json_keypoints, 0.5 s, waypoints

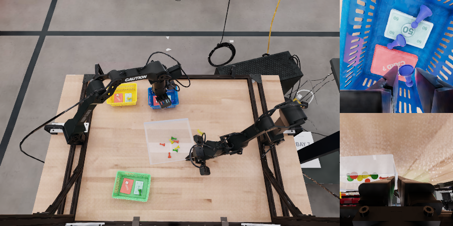R -96 -74 32, -12 77 -63, -99 -13 2, 2. L 213 64 51, 0 1 -100, -92 -39 0, 15. Camera -315 5 1036, 41 1 -91, 1 -100 -1
{"right": {"points": [-81.5, -165.5, 107.9, -84.7, -72.0, 31.9, -106.9, -75.0, 32.5]}, "left": {"points": [213.7, 63.1, 171.2, 197.5, 57.1, 51.2, 229.3, 70.7, 51.2]}}

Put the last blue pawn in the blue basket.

{"right": {"points": [-81.0, -165.5, 107.8, -85.6, -72.1, 31.9, -105.5, -74.8, 32.4]}, "left": {"points": [214.2, 63.4, 156.9, 191.1, 54.4, 36.9, 236.6, 73.9, 36.9]}}
